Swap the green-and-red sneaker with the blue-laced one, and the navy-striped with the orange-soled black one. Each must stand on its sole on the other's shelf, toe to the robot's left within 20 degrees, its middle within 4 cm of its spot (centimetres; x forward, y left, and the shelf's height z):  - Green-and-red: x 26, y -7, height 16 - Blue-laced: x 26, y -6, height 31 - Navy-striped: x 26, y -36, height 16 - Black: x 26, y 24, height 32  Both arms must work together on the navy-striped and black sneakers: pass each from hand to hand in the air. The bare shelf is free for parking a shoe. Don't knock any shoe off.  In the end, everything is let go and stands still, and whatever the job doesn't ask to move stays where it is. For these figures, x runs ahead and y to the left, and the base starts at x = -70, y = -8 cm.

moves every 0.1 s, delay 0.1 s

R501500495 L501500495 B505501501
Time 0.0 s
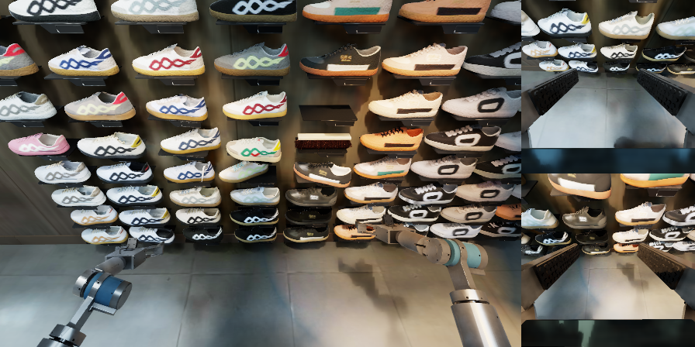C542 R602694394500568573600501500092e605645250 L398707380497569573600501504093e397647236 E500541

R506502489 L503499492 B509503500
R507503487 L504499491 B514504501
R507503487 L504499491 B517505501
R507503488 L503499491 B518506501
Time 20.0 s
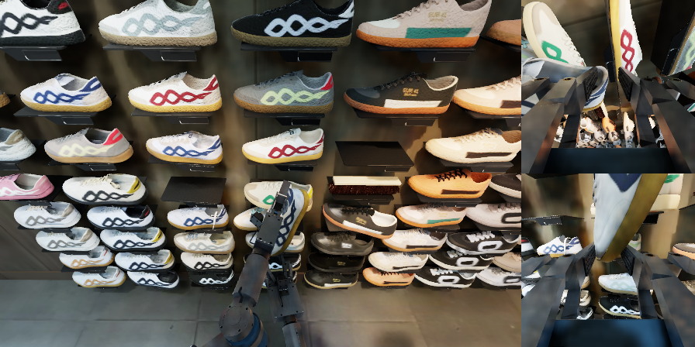C542 R507685372479500598598504521039e582647246 L516626380529507595519402502036e430644250 E500541

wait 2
L497499494
L494498488
L487498477
Re493499491 L480499468
R504494501500501503490e496499487 L471503469
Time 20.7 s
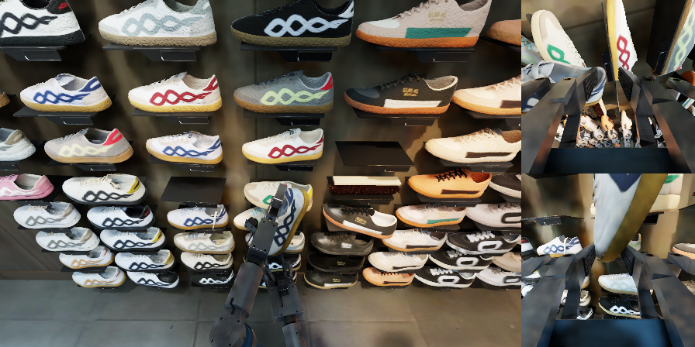C542 R507685372479500598598504521039e582647246 L513624375529507596519402501036e428645246 E500541

R508488501499501505490 L465507472
R516478503499502510490 L462510477500500503500e469502463
R523470504499503514464 L462512481501500505500e471499462
R529461505498503517464 L472514487503501511500
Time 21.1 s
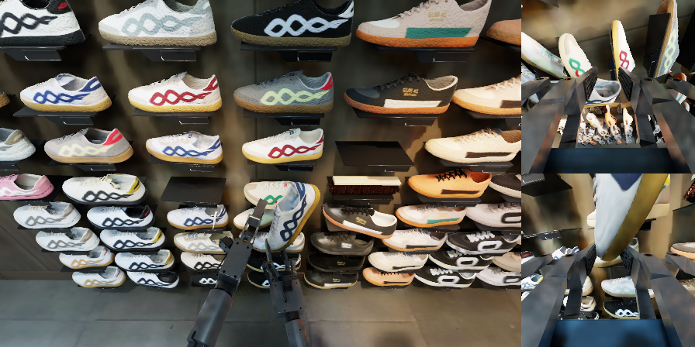C542 R510677372481498598597516519036e585647240 L498627362529507595521402500036e414647232 E500541

R534455506498503521465 L483515492505502519500
R538453506499504522490 L491515497506503524508e491498490
R537452506498505521490 L496515500507503528507e500498489
R537451506498505521490 L497515500507502528508
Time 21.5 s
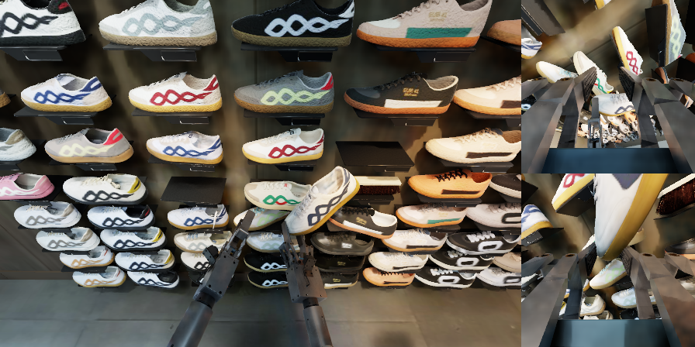C542 R524657375487496599588547513035e592647233 L490633359530508595551414492040e405647226 E500541

R538452506498504522490e504497485 L497514500507502527505
R539453507498504522490e502497488 L497514500507503527507
R539451507499505522490 L497515501507503528505e501498493
R539451507499505522490 L498515501508503528507e506498488
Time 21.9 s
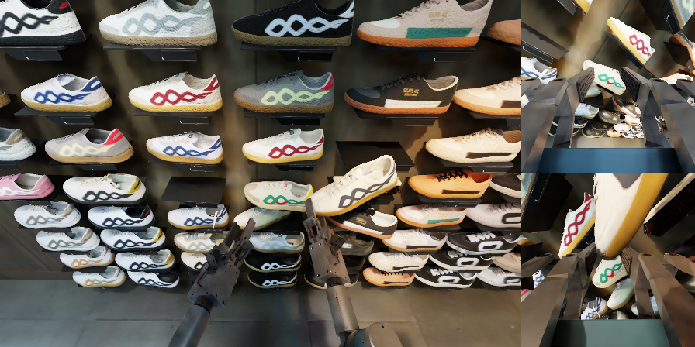C542 R537638377493497600570571507035e593646227 L489638359529511595578440483046e402647227 E500541

R538452507498505521490 L497515500507502528505
R535458506498504518490 L497515500507502528507
R530464506499504516490 L497515500507503527505
R524475505500504511490e493500506 L497514501508503528507e501499496
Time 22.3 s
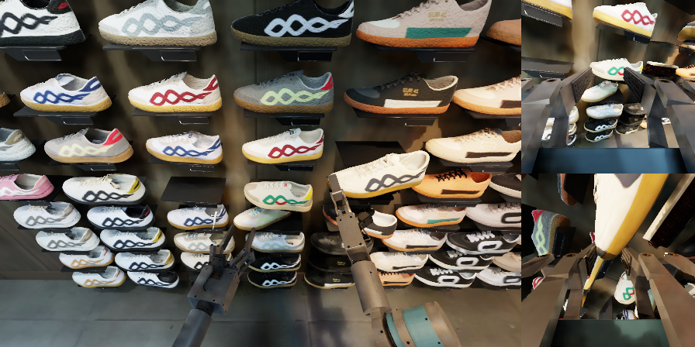C542 R549618379498500600544590501034e592646228 L488645359528513595595482475053e403646225 E500541

R518484504500503506490 L497514501508503528505e505498492
R513493502500502503490 L497515500507502528507
R510497502 L497515500507502528505
R509499502 L497514501507503528507
